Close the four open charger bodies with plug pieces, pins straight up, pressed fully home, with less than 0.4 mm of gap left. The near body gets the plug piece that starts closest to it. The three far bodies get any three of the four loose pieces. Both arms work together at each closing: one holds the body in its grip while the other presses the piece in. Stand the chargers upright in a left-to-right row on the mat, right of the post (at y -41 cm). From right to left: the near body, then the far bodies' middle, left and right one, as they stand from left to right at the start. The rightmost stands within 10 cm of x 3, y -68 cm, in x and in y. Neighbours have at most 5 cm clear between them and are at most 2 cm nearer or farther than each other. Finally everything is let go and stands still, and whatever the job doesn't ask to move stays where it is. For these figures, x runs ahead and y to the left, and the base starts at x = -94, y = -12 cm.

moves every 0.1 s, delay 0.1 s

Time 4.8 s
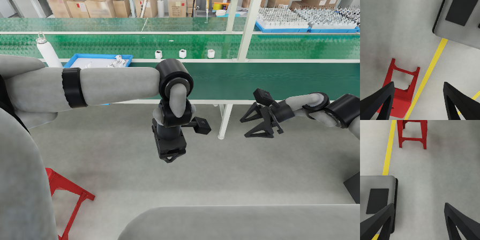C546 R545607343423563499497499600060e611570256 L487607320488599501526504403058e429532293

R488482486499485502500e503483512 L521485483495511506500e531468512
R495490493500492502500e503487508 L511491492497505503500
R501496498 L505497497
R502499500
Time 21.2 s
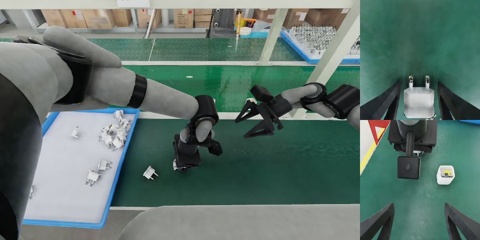C546 R546603339423561483478500598060e618568262 L501634326481598497515500401038e458532304

L500499500500500500468
L500499500500500500468
L500499500500500500468
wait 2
R498501503 L502489502500501495490
R496504505 L505478504501502490490
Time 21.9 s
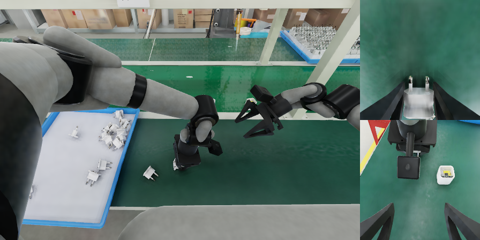C546 R546603339423561483478500598060e618568263 L502634326482598497515499401033e457531303

R493506507 L505470509502502483490
R491507508e495500511 L505468513503502478490
R490508511e494500513 L505468515503501476490
R490507514 L506469516503501476490
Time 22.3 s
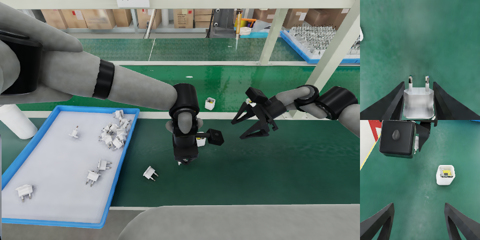C546 R543607341423561481478502598060e616569265 L506624327509600499510498401033e446523296

R486509516 L507470515503502476490
R482512516 L506470515502502476490
R481513516 L505470515502502476490
R481512516e485506519 L505470515503501476490e475506479
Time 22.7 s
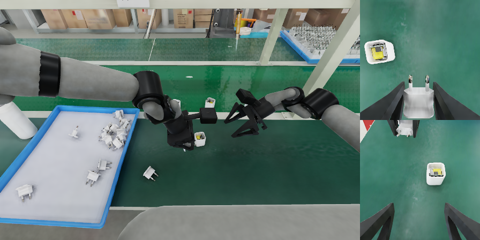C546 R540611346423561483479501598060e612572270 L509614333540592502507500400033e435518287

R482510514501499500500e487503517 L504474512502501476490e477511482
R484509513 L504475512502502476490
R485507510 L501475513503502477490
R486508506 L499474515503502477490
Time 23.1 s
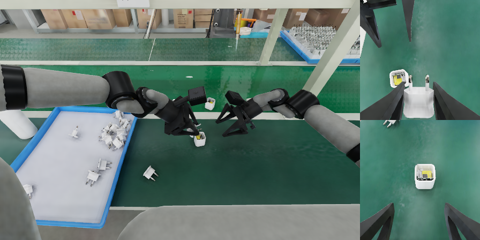C546 R533617351423562482478501598060e607575276 L514600339573568505503504400033e426522279

R487507503 L496474515503502476490
R488505502 L495474514503503476490
R490503501e497497505 L488478511503503476490
R491504500e498496505 L483479509503503476490
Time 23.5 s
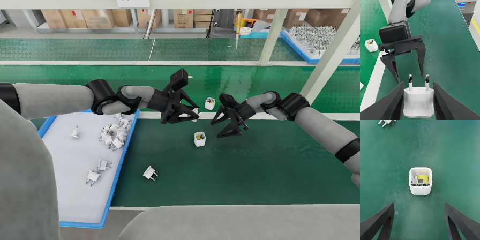C546 R529620352423561482478501598060e604577277 L513588344592538505501510401033e422529277

R493503500 L478491503501502482490
R495502500 L478499499500501487490
R495501500 L486501498500501493490
R495500500 L494500501
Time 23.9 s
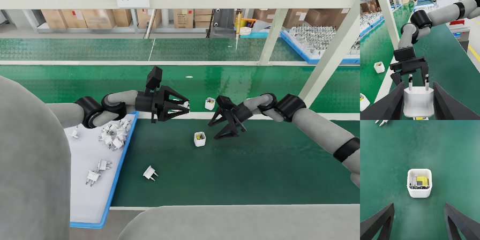C546 R528622352423562482478501598060e604577278 L506584345599514502501513401033e420536276

R496499500 L499497502
R497499500 L499496503
R497499500 L499497503
R497499500 L499497503
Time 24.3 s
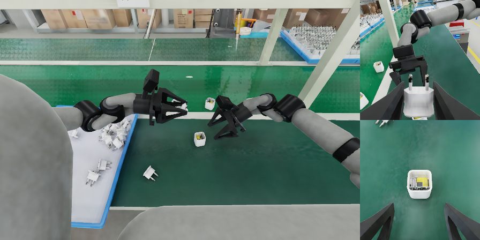C546 R528622352423561482478501598060e604577278 L506585344599513502501512401033e420537276

R497499500 L499498502
hold
hold
hold
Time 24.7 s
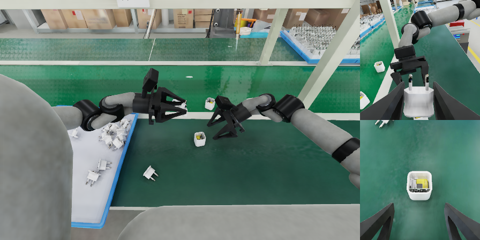C546 R527622352423561482478501598060e603577278 L505585345599513502501512401033e420537276

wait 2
R495503499
R491508498
R487512497
R487514497
R487514496
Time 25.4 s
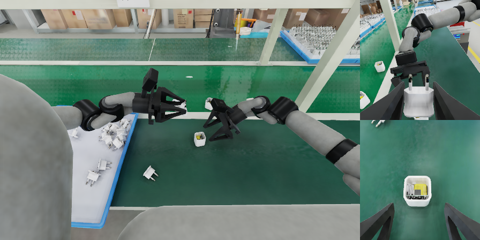C546 R523625352423562483478500598060e601579279 L505585345599514502501512401033e420537276

R487514496
R490511497
R492509497
R495507498
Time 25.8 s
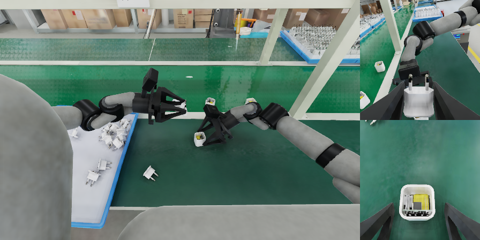C546 R519629350423562483478500598060e599581279 L505585345599514502501512401033e420537276

R496506498
R498503499
hold
hold
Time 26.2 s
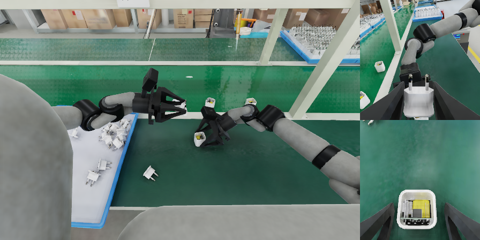C546 R517631350423562483478500597060e598582279 L505585345599514502501512401033e420537276

R501502500
R501501499
hold
hold
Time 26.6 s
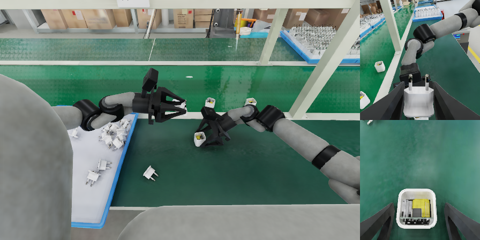C546 R517631350423562483478500598060e597582279 L505585345599514502501512401033e420537276

hold
R501500500499500500460
R501500500499500500460
R501499500500500500460
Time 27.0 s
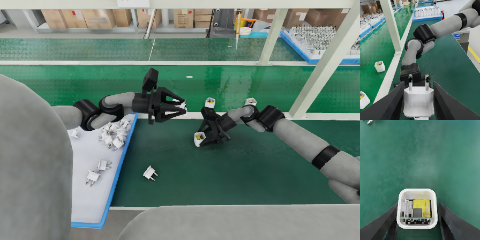C546 R517631350423562483478500598041e597582279 L505585345599514502501512401033e420537276

R500499501500500500465
R500499500500500500465
R500499500500500500466
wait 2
R500489500500501501490 L504499500
R500480501501503502490 L508500501
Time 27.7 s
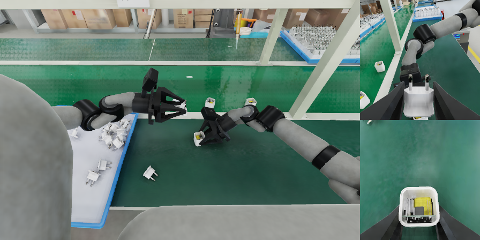C546 R517631350423562483478500598036e598582279 L505585345599513502501512401033e420537276

R502466501503508505490 L513501502500500498490
R505455503505513508490 L516502503500500496490
R511456501506512509490 L519504504500500494490
R513463497506510508490 L521506503499501492490
